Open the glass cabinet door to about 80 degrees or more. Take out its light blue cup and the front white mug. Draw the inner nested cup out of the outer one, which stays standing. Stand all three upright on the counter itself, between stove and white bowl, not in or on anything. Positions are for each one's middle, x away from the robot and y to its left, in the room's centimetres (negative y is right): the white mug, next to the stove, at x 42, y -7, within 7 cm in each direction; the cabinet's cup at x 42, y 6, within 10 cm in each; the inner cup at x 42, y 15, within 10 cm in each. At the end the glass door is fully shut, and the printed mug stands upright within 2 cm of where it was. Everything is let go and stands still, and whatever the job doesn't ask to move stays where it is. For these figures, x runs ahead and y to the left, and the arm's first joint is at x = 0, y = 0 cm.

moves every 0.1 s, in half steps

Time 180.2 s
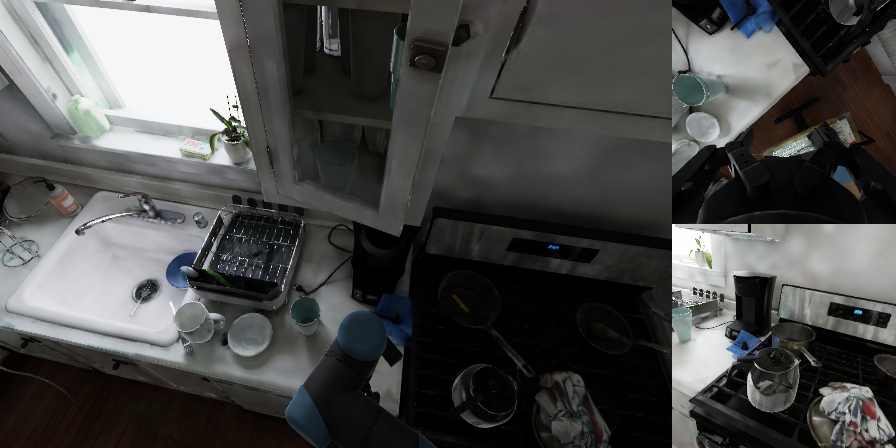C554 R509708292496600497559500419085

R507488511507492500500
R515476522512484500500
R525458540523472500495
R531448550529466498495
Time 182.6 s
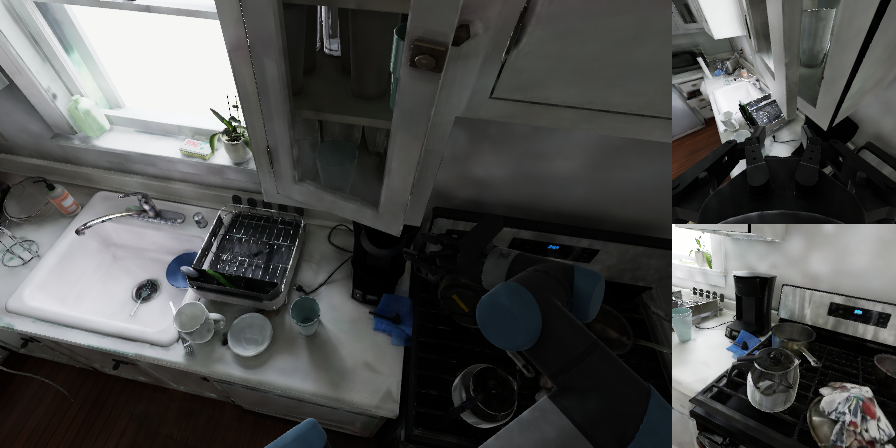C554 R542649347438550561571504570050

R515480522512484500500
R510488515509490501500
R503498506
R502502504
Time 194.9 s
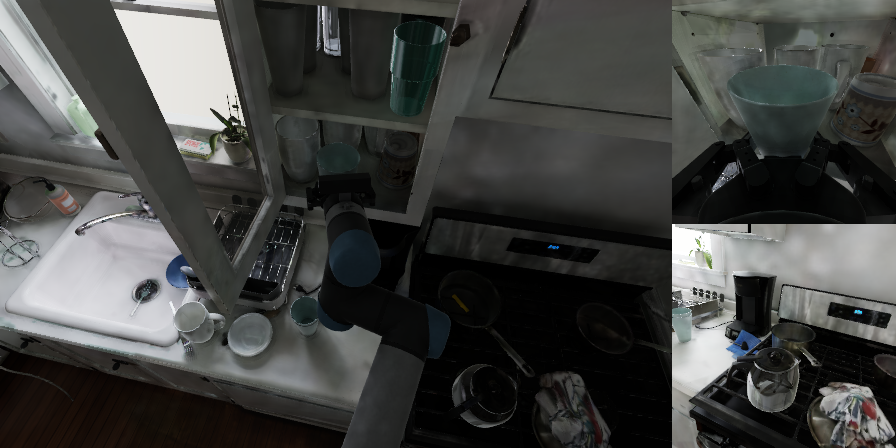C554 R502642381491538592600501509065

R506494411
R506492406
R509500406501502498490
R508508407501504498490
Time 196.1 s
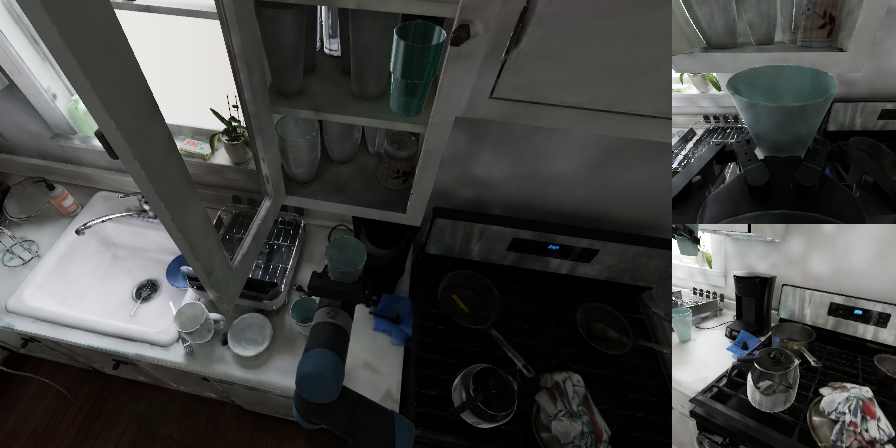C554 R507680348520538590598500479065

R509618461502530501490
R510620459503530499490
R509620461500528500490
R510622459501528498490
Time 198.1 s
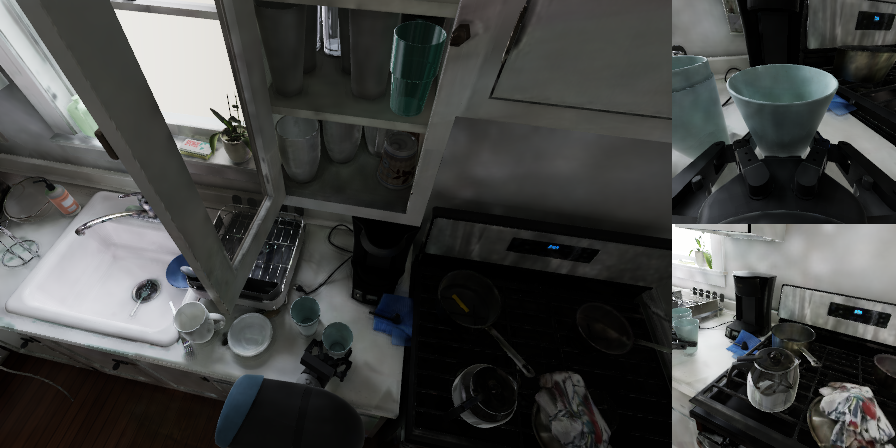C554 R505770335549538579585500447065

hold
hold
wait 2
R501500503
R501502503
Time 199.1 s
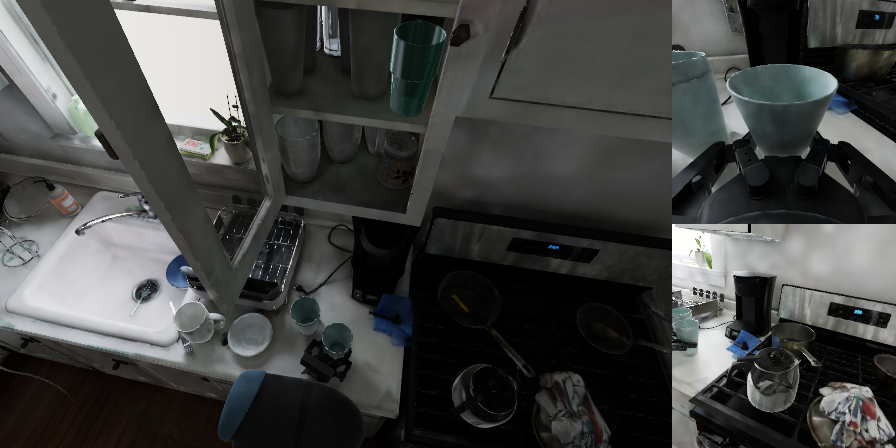C554 R505771336549537579585500447065

R500504500
R500504500
R502504501
R500506500
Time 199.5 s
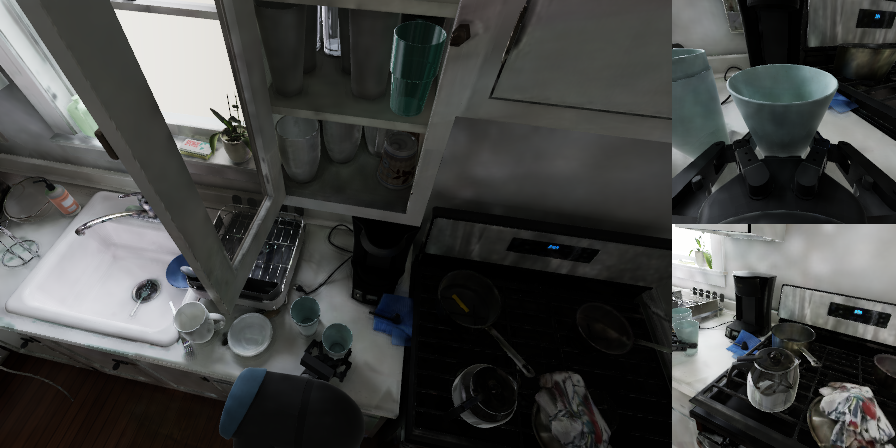C554 R505772335549537579585500447065

R500506500
R500506500
R500500500
hold
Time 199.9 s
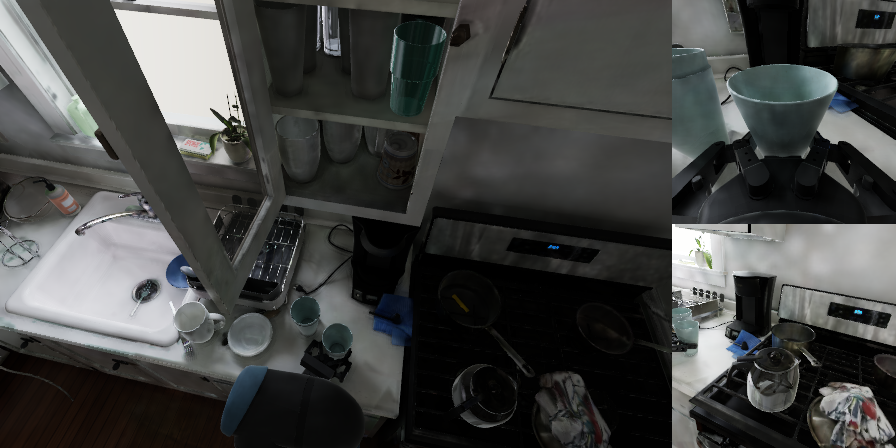C554 R505772336549537579585501447065

R500498500
hold
hold
R500500500500500500519
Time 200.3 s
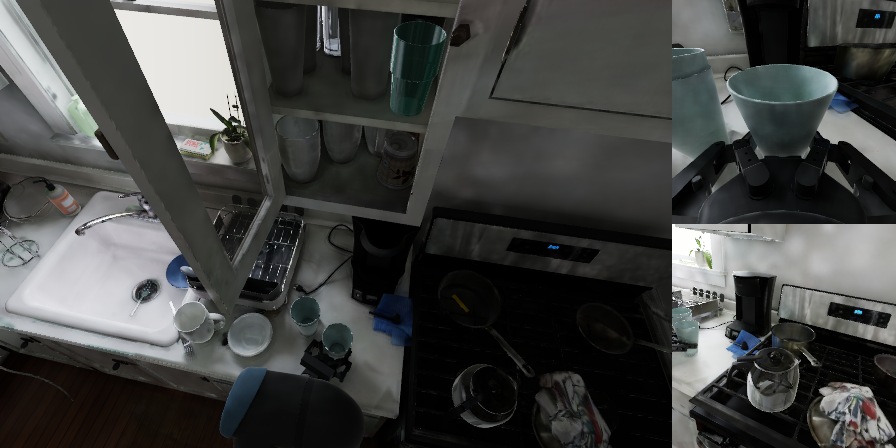C554 R505772336549537579585500447065

R500500500500500500519
R500500500500500500519
R500500500500500500515
hold
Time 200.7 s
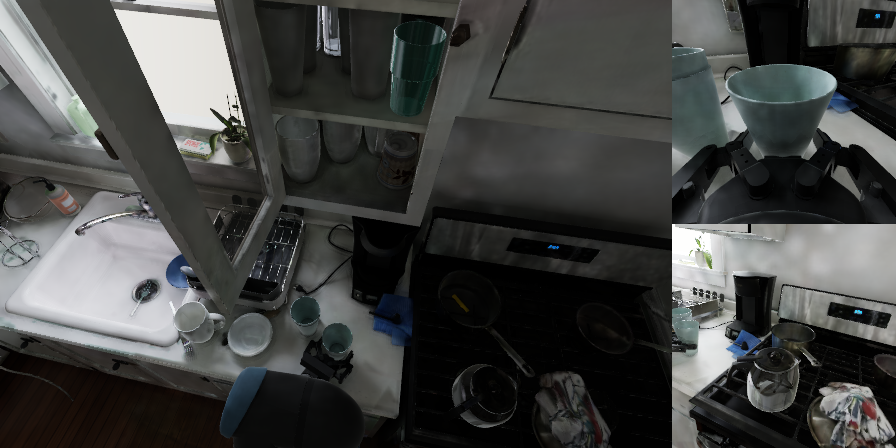C554 R505772336549537579585500447084

hold
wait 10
R494498490
R487496479
R477492464
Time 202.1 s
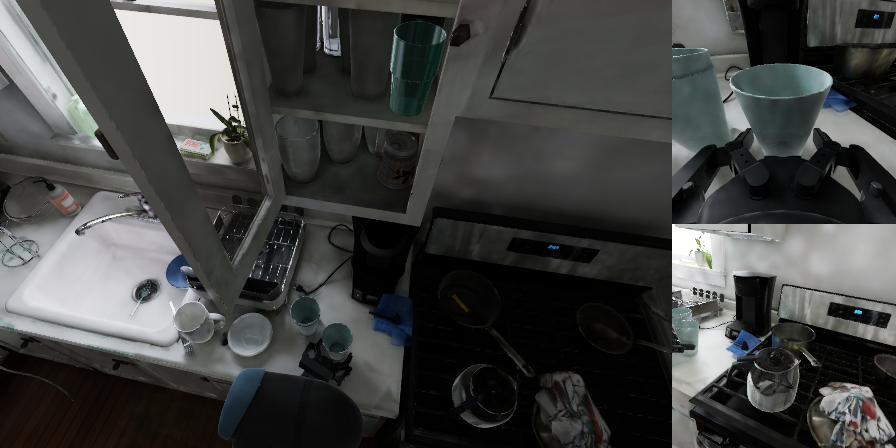C554 R503772333549537579585500447084

R471490455
R468476449
R467464446
R478432455
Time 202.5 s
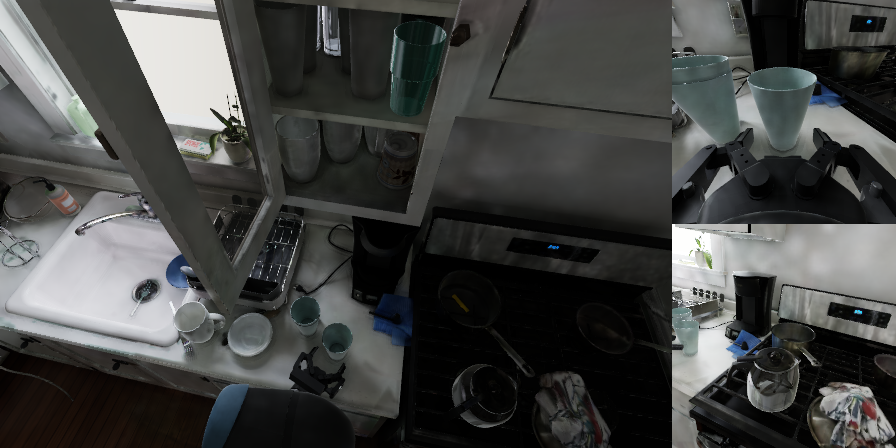C554 R498767324549538579585500447084

R489410463
R501382475
R504374477
R507368483503496499500
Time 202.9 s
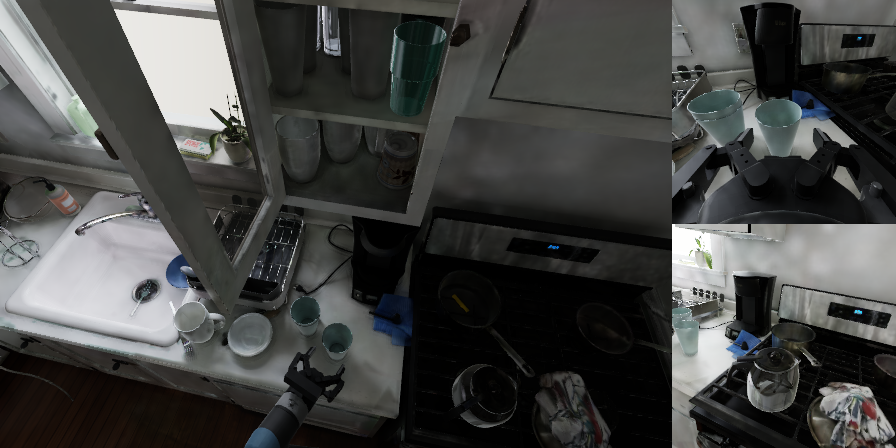C554 R497747319549538579585500447084

R509368489503492499500
R510368503503482499500
R509368512503476499500
R511368520505468499500
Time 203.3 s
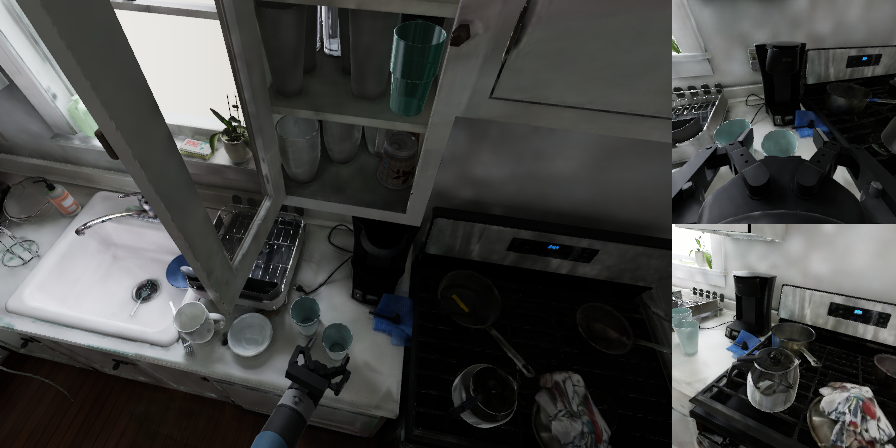C554 R499724320539536584590501457084

R511368520505468499500
R513368521504466498500
R511366520504468498500
R512368519504466498500
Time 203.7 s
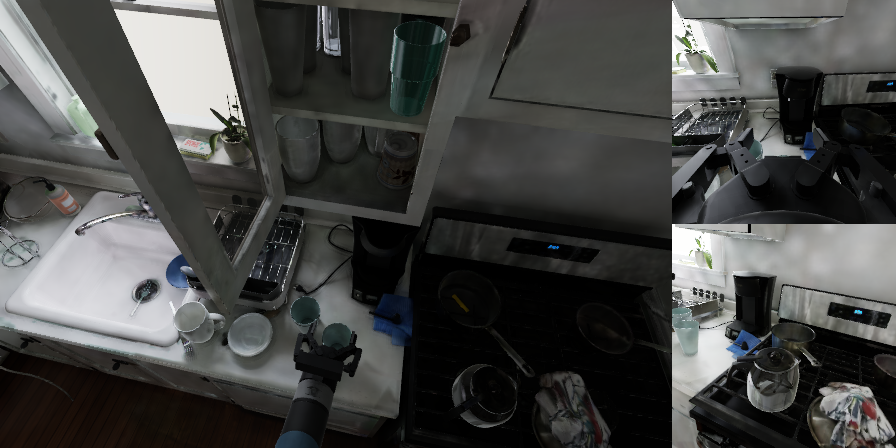C554 R501701324521534592597501477084

R512368519505466499500
R509372524504466498500
R507376532504466498500
R501386547503466499500
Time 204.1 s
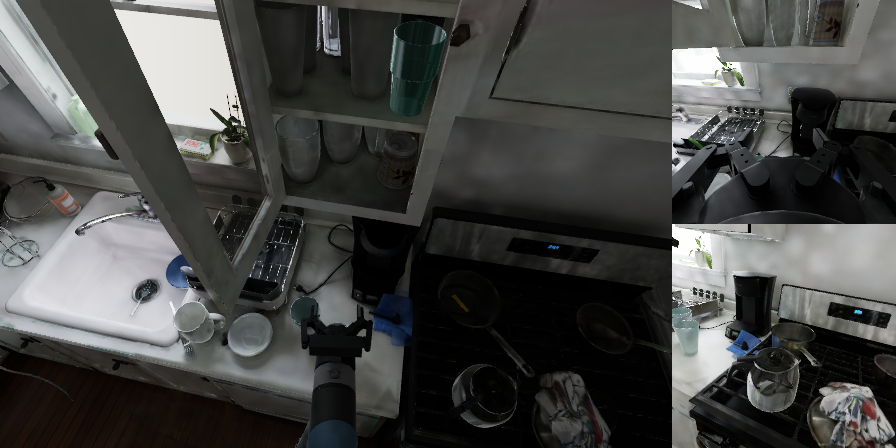C554 R502678329502532595600500498084

R500394556503464499500
R493406572502464501500
R489414582503464499500
R483424597502462501500
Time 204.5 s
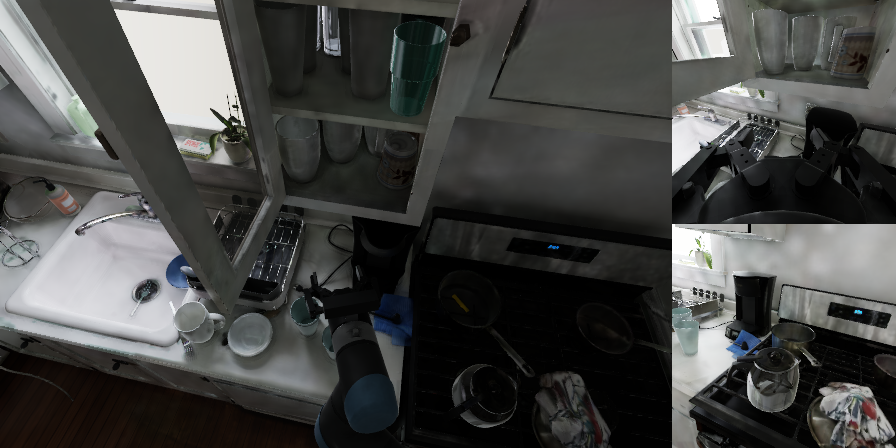C554 R501661341480530593598500521084

R481430604502460501500
R479434608500460500500
R478436610500462500500
R478452601500466500500
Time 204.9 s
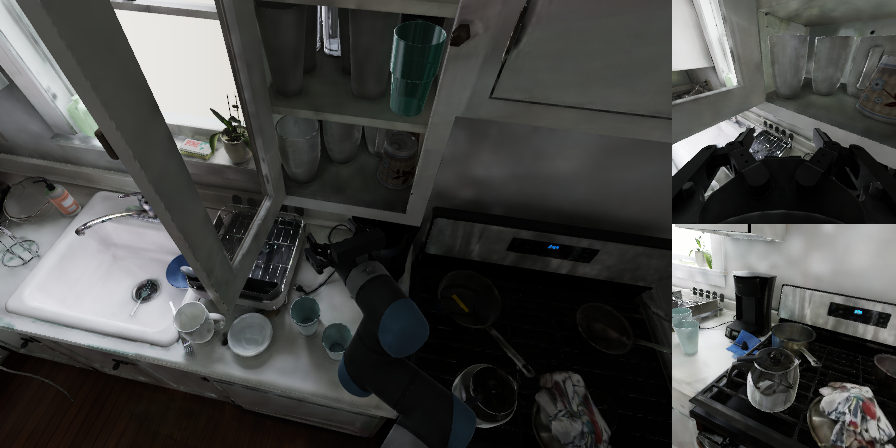C554 R497649360458530586590500544084

R479468595502468501500
R481492579500472500500
R483504573500476500500
R484512567500480500500
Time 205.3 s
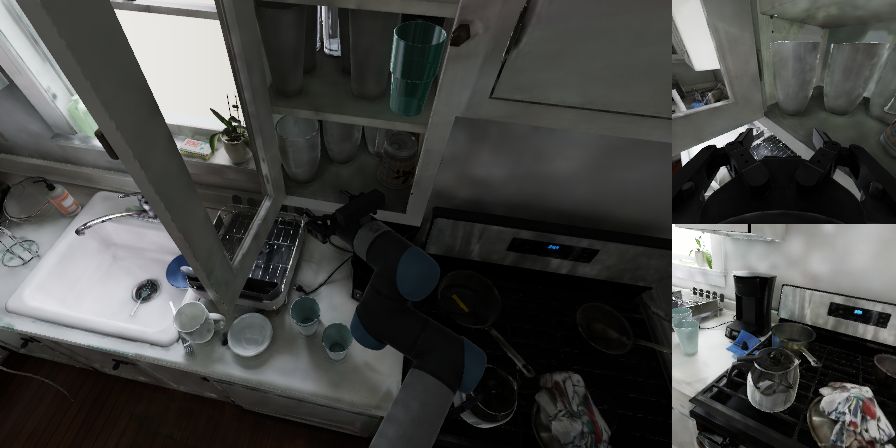C554 R493647374445529578581500558084

R485514565500480500500
R487510555500484500500
R488510544500486500500
R493506528500492500500
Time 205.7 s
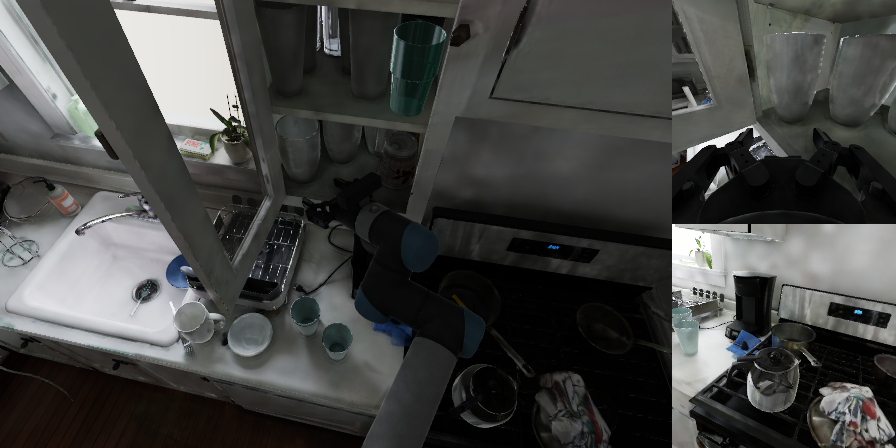C554 R491649383437529572576500565084

R496506519500494500500
R498502508
R499502506
hold
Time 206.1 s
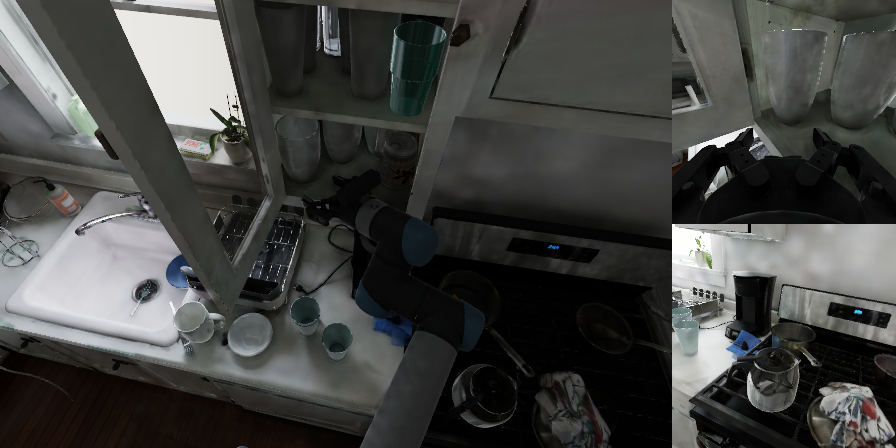C554 R491649385436529571574500567084

hold
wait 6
R497504510
R492506518
R485510533
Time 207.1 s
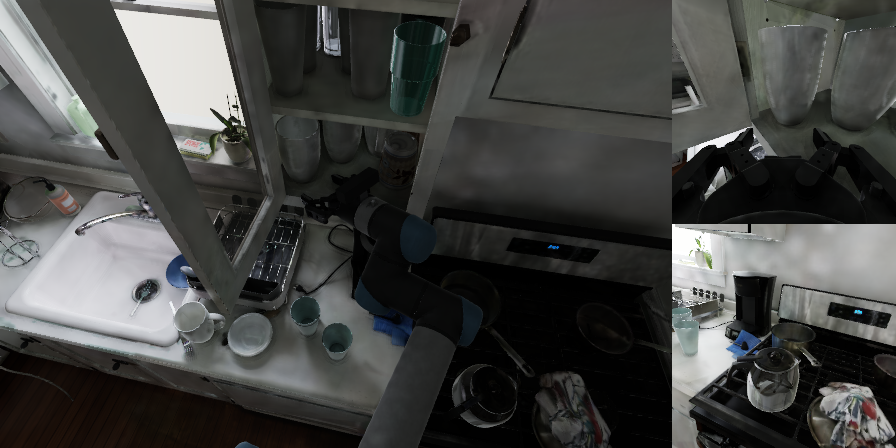C554 R490650387436529571574500567084

R484512539
R481512544
R482512543
R482508536
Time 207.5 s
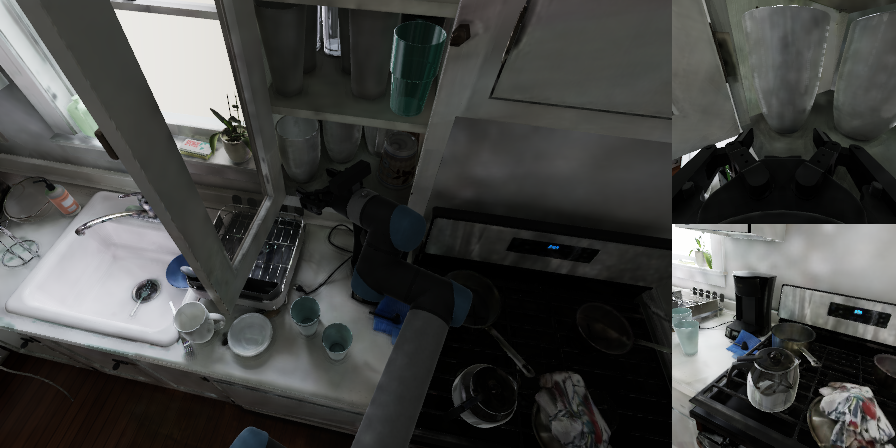C554 R486652395436529571574500567084

R484506528
R483502520
R484500519
R484500519
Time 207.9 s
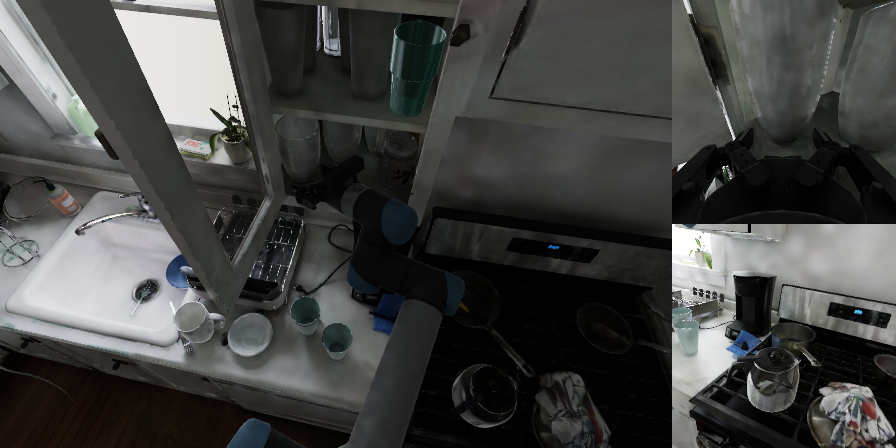C554 R483652399436529571574500567084

R483500520
R483502520
R483500520
R484500519
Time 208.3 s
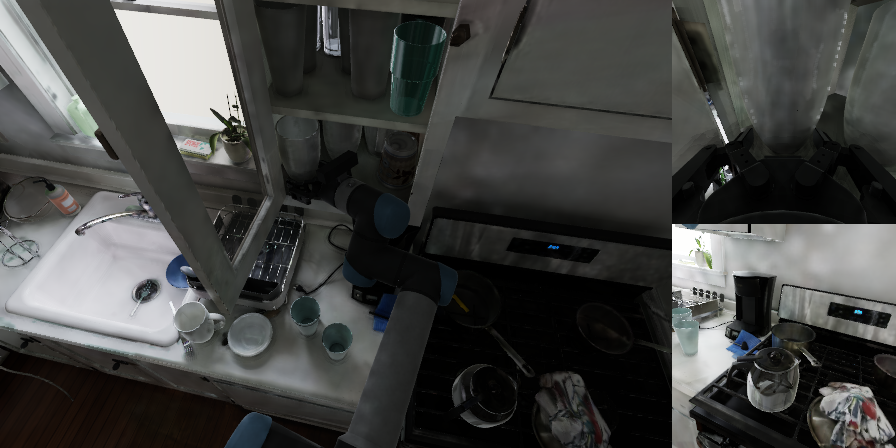C554 R480652402436529571574500567084

R484500519
R488502516
R490502513
R495500509
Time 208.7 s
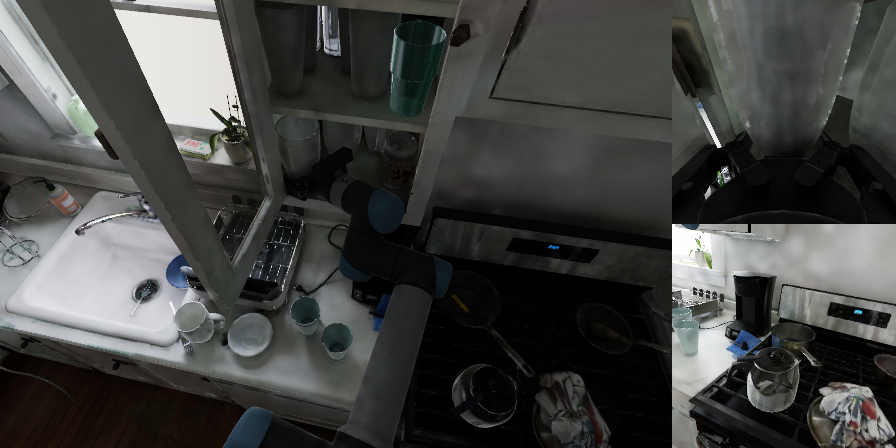C554 R478652405436529571574500567084

R497500505
R501500503500500500460
R499502502500500500460
R500500500500500500460
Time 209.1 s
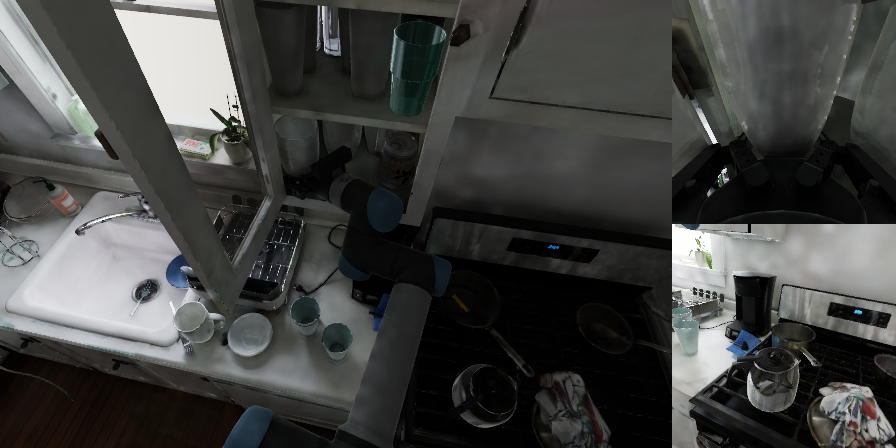C554 R477652405436529571574500567078

R502500501500500500460
R502500501500500500460
R502500501500500500460
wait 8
R501494498
R502486497
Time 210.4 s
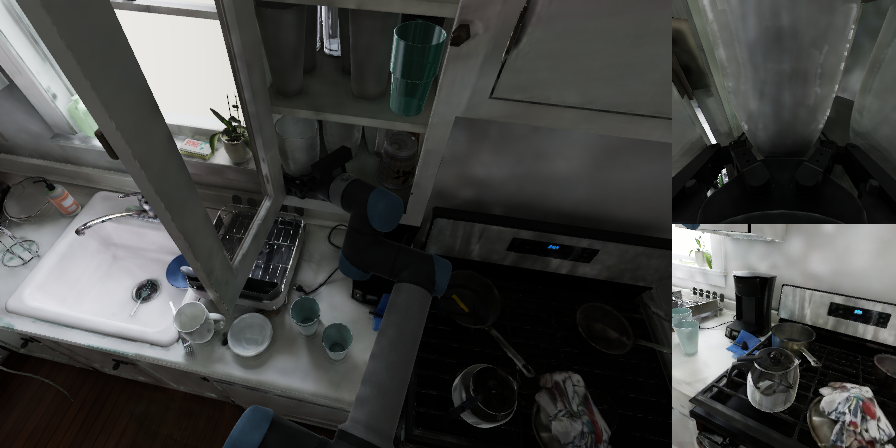C554 R478652405436529571574500567078

R509482484
R515478474
R524482459
R527486451
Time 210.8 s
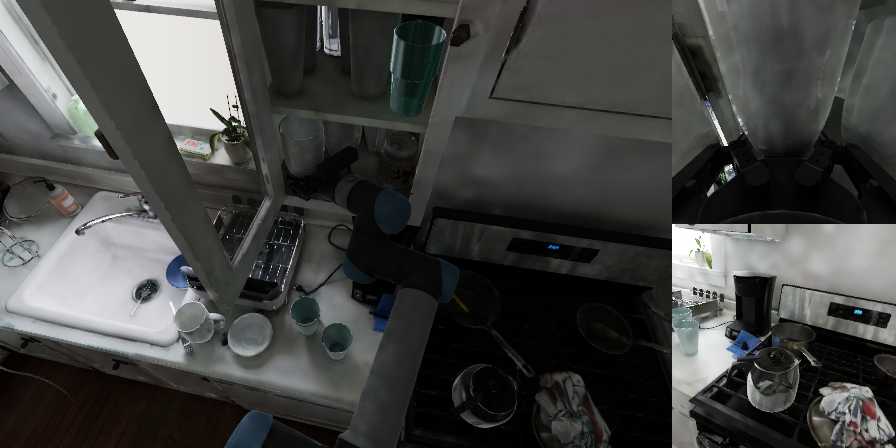C554 R481650401436529571574500567078

R529492438500504500490
R527492435500506500490
R526492425500514500490
R522492418503520499490
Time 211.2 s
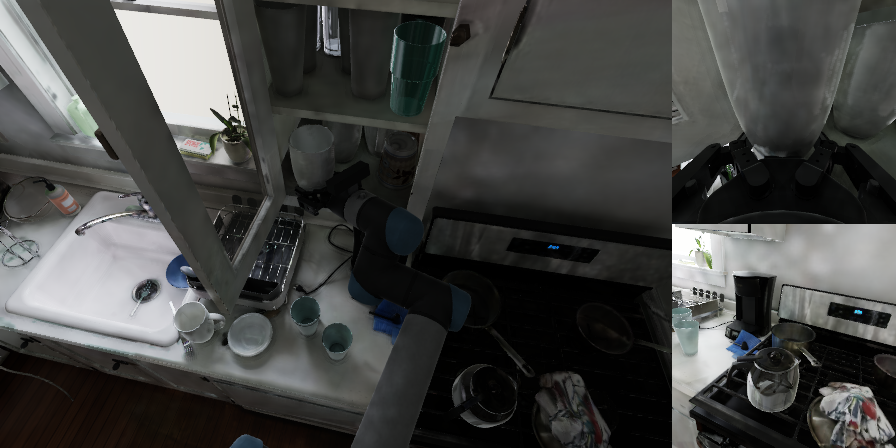C554 R487650390440530574578501563078

R522492406503530499490
R520492403503534499490
R522492399500536500490
R519492400501536498490
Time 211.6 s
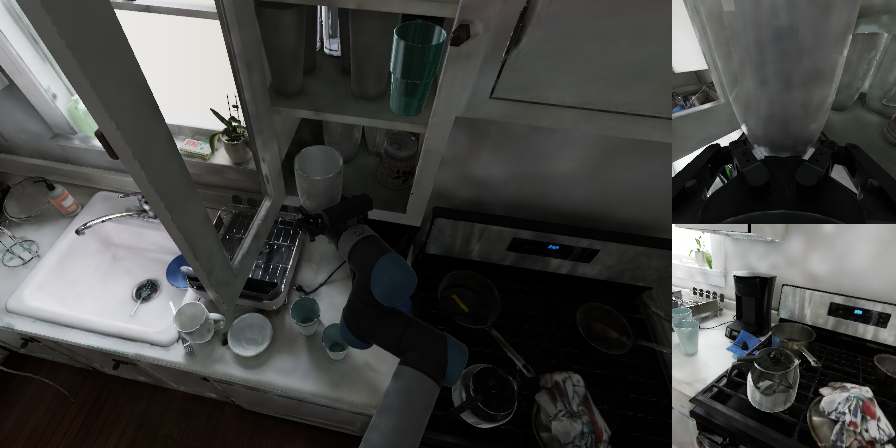C554 R492650373457530585589501545078

R521494401501536498490
R520494398503536499490
R530514406502536501490
R536532415502538501490
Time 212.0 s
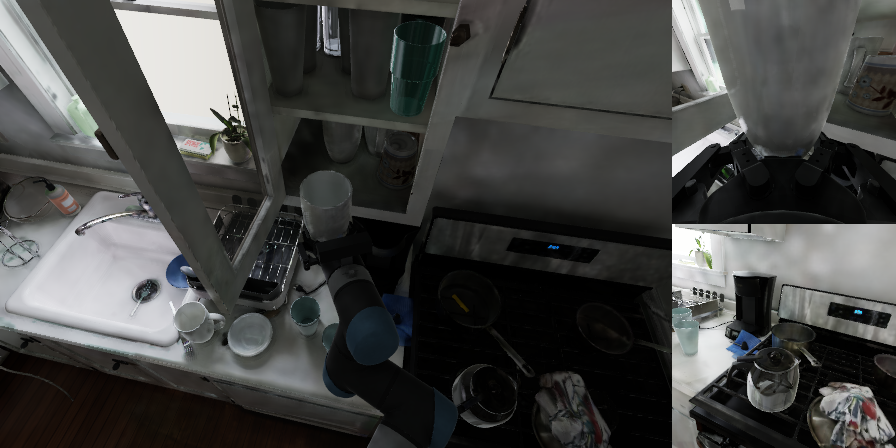C554 R497651357477529593597500524078

R549564429500542500490
R554582436501546498490
R559598442501548498490
R561598443503548499490
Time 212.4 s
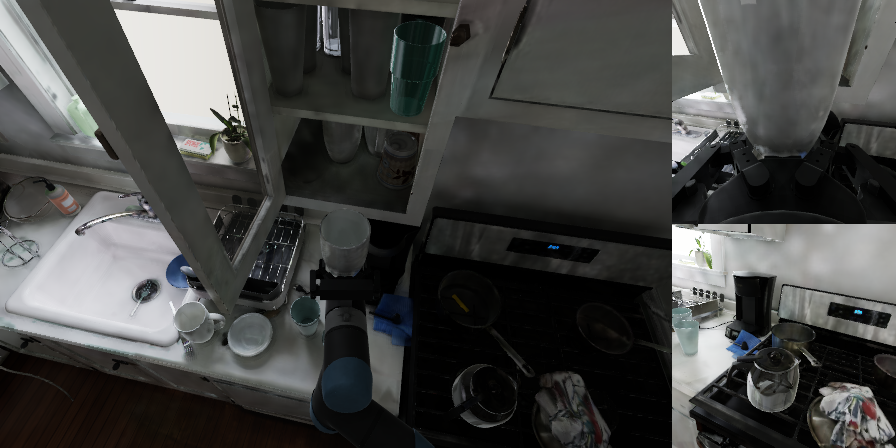C554 R507667346505530595600500495078

R561598443502548501490
R559600442502548501490
R559600442500548500490
R560600440501548498490
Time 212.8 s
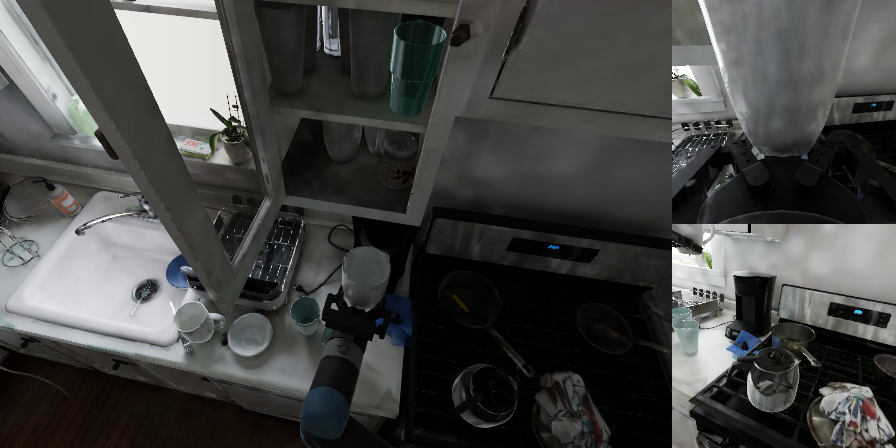C554 R519685336533530590594500466078

R560598440501550498490
R559600442503550499490
R559600442502550501490
R561602443502548501490
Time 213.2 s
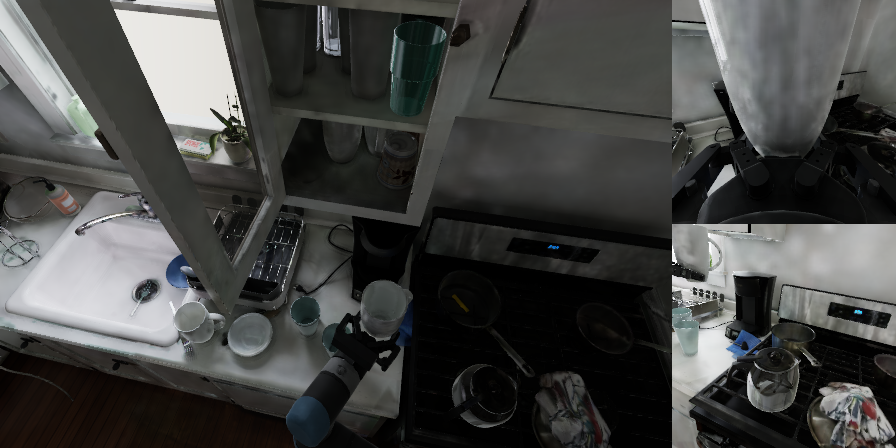C554 R530703326559529575579500438078

R559602442500548500490
R561602443500548500490
R555604446500544500490
R550606450502540501490
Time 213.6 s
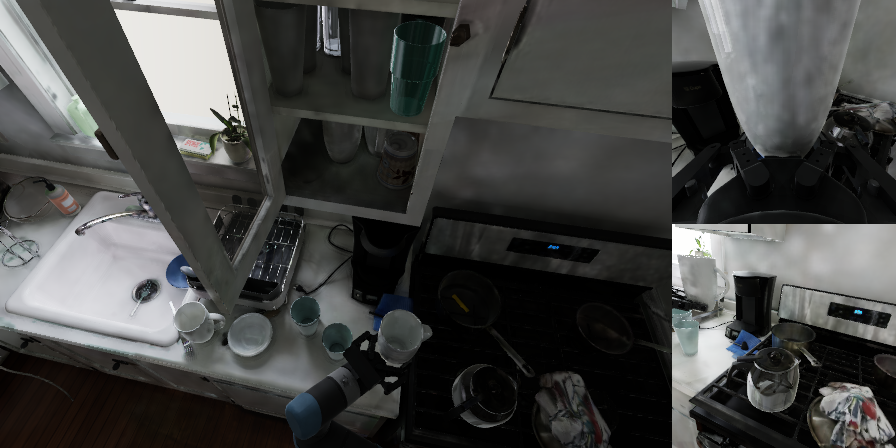C554 R542722316578529555557500418078

R528610463502528501490
R515610474500520500490
R494614490500510500490
R486616496
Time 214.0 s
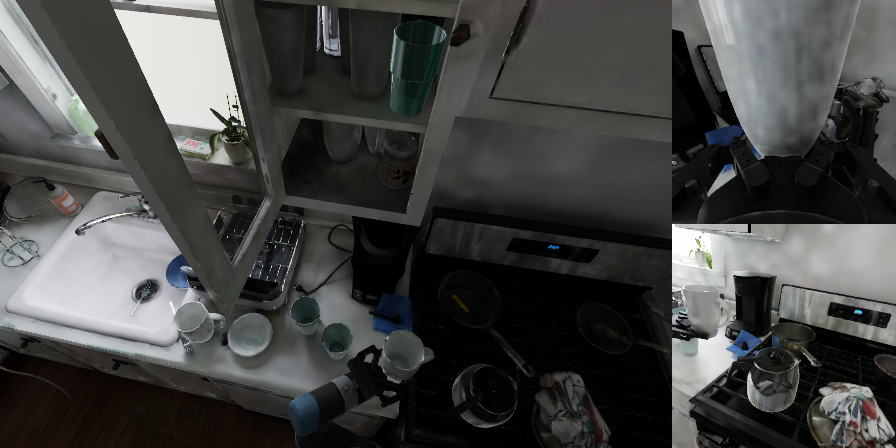C554 R544742312584529545547500412078

R477618503
R477618503
R482610503
R486600501
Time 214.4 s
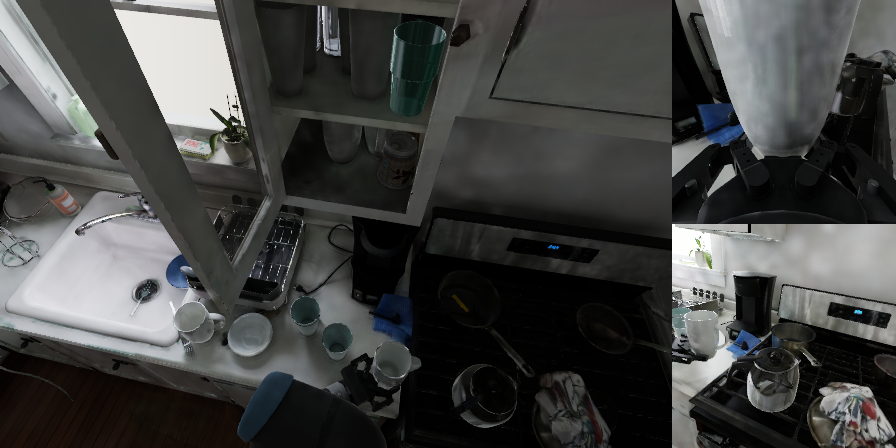C554 R541763313584530545547500412078

R490580501
R493568500
R497548501
R498538499
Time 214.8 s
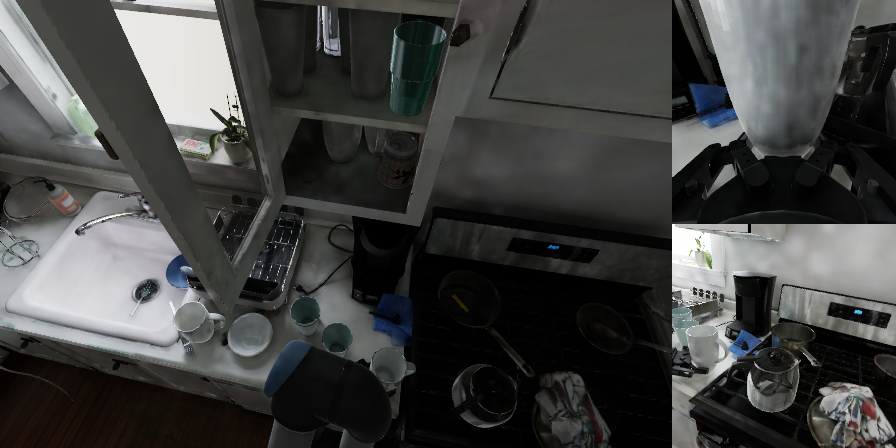C554 R540775313584530545547500412078

R498520499
R498512499
hold
hold
